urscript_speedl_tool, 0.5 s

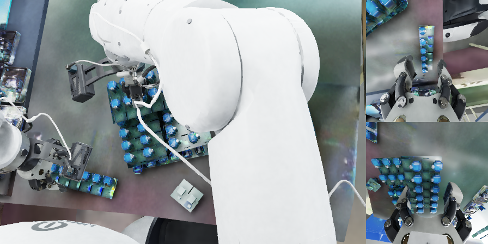R -240 728 289, -25 97 -6, -24 0 97, 90. L -391 742 104, 21 97 -14, -24 -9 -97, 55. Camera 843, -17 95 26, 98 17 0

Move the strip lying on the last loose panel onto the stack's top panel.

speedl(in_tool([-0.024, -0.021, -0.048, 0.01, 0.00, -0.01]), a=5) # right
rq_move(16) # right
speedl(in_tool([0.000, 0.000, 0.000, 0.00, 0.00, 0.00]), a=5) # left
rq_move(140) # left
